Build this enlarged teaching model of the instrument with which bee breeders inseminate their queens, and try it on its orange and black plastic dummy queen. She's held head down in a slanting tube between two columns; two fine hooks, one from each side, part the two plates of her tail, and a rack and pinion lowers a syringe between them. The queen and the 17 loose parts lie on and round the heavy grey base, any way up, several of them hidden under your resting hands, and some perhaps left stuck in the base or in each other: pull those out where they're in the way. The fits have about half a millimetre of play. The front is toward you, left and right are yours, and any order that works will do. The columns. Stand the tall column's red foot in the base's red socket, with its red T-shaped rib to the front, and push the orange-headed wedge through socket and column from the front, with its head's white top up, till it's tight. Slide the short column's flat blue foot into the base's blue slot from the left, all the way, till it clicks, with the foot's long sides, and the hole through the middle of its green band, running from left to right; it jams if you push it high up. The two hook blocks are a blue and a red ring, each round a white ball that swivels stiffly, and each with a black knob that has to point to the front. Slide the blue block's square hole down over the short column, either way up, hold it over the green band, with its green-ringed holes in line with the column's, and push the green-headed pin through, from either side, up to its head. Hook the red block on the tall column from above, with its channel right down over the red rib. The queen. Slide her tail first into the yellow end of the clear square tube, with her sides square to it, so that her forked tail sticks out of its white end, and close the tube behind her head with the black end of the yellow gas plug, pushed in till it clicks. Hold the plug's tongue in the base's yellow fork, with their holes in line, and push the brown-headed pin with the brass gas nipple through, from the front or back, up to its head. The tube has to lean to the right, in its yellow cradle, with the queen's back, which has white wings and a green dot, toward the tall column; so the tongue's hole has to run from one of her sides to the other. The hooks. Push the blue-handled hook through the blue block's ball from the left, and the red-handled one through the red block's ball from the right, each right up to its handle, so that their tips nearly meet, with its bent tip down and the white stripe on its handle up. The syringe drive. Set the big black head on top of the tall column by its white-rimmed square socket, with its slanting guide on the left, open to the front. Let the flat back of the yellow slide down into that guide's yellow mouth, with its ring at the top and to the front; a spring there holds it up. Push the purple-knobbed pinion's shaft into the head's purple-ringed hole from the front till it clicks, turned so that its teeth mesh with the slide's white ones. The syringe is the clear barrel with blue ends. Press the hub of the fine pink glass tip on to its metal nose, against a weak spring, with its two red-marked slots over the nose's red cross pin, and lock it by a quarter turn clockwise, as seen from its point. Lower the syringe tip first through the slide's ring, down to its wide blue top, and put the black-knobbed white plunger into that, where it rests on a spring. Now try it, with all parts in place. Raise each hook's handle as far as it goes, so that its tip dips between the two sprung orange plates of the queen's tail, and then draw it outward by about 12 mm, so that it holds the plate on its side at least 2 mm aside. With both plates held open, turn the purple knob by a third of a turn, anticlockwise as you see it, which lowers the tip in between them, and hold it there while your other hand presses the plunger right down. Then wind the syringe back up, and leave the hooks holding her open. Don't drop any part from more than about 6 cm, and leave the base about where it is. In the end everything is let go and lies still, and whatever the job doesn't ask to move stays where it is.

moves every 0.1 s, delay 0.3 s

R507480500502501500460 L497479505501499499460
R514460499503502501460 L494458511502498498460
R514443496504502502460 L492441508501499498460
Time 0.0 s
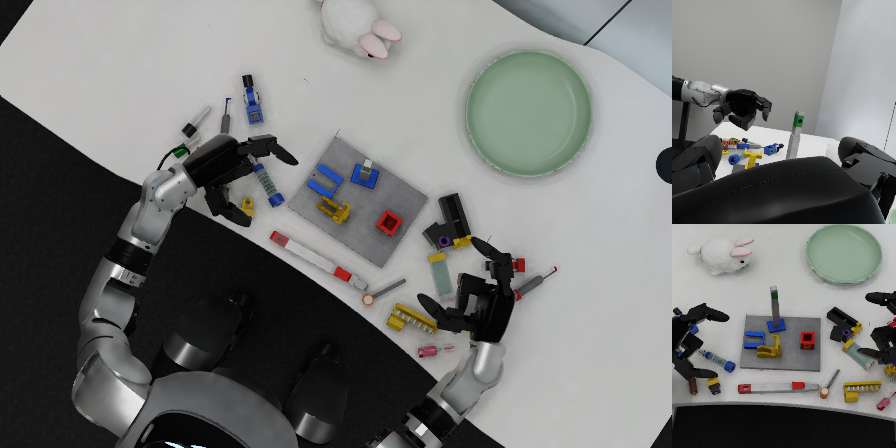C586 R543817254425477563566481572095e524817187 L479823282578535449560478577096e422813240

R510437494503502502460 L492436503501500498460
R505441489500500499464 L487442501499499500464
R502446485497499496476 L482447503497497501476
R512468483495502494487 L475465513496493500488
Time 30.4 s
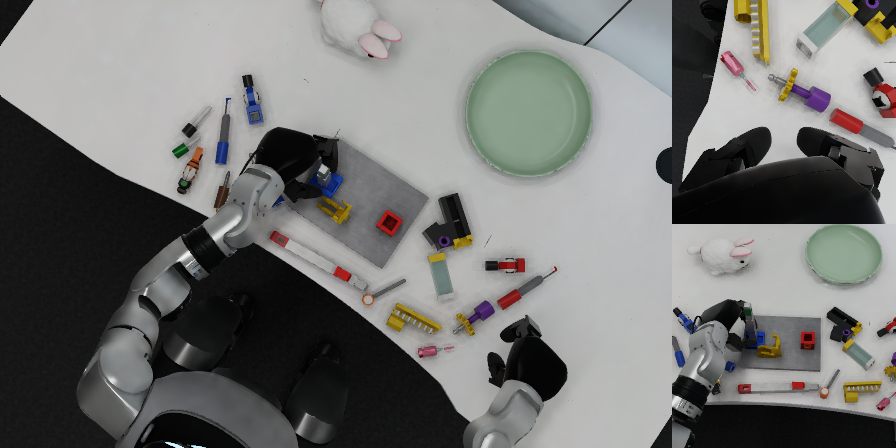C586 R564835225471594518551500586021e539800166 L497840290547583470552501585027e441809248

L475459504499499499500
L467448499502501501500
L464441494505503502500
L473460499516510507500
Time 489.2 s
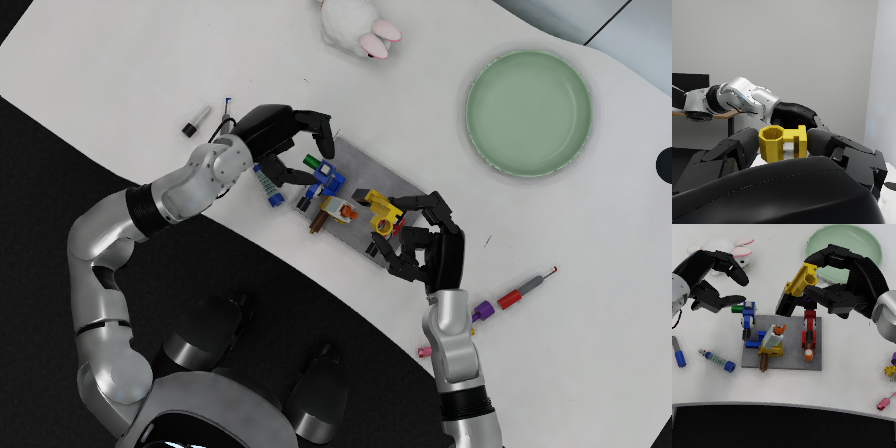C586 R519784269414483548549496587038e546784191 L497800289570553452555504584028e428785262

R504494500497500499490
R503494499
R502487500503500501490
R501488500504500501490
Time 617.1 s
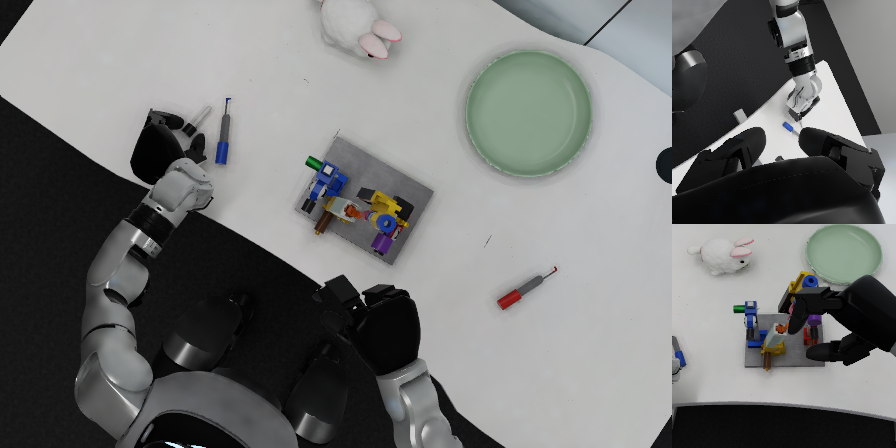C586 R500775242431564534476435572027e547775177 L444850309534582545422498562026e429805251

R500500500500500500505 L503503499
R500500500500500500505 L503503499
R500500500500500500505 L503502499
R500500500500500500505 L503503499
R500500500500500500505 L503503499
R500500500500500500505 L503503499
R500500500500500500505 L503502499
R500500500500500500505 L503502499
R500500500500500500505 L502503499
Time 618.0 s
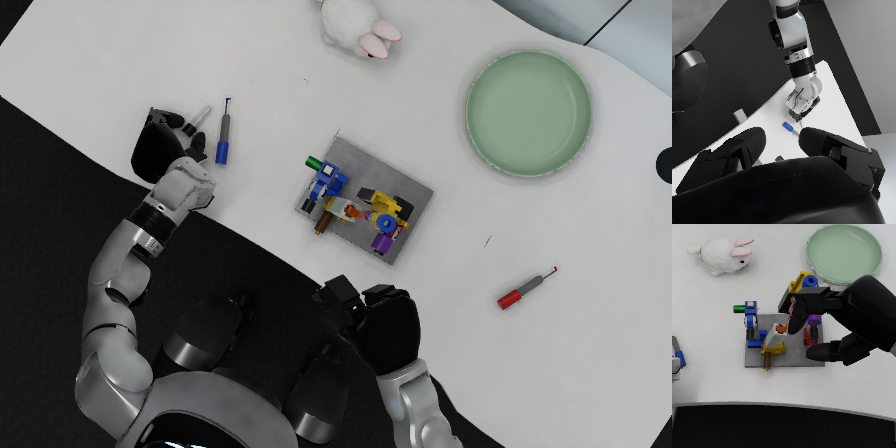C586 R500775242431564534476435572027e547775177 L444850309534583545422498562026e429805251

R500500500500500500505 L503503499499501499476
R500500500500500500505 L503502499499501499476
R500500500500500500505 L502502499499501499486
R500500500500500500505 L502502499499501498488
R500500500500500500505 L502502499499501498488
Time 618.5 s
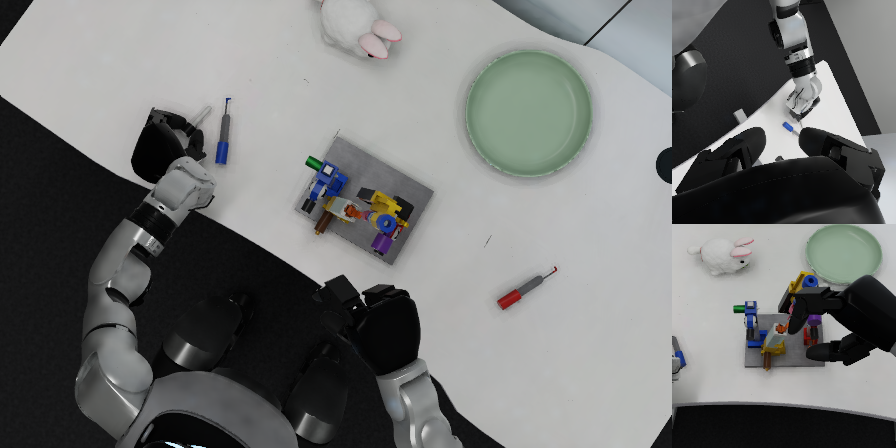C586 R500775242431564534476435572027e547775177 L444850309534583545422498562016e429805251

R500500500500500500505 L502502499499501498488
R500500500500500500505 L502502499
R500500500500500500505 L502502499
R500500500500500500505 L502502499
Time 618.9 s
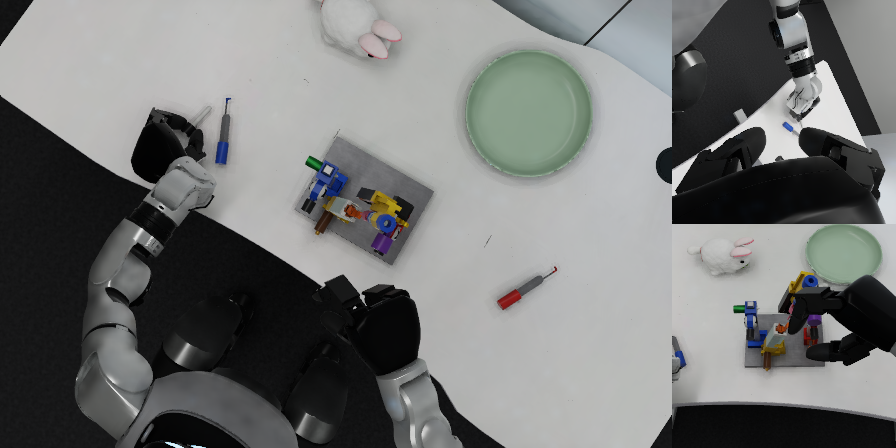C586 R500775242431564534476435572027e547775177 L444850309534583545422498563016e429805252

R500500500500500500505 L502502499
R500500500500500500505 L502502499
R500500500500500500505 L502502499
R500500500500500500505 L502502499
R500500500500500500505 L502502499
R500500500500500500505 L502502499
R500500500500500500505 L502502499
R500500500500500500505 L502502499
R500500500500500500505 L502502499
R500500500500500500505 L502502499
R523491510500507503505 L502502499
R546483520501514505505 L502502499
R565480522500519509505 L502502499
R570482518499520511505 L502502499
R573487509498520514505 L502502499
R574490502498520515505 L502502499
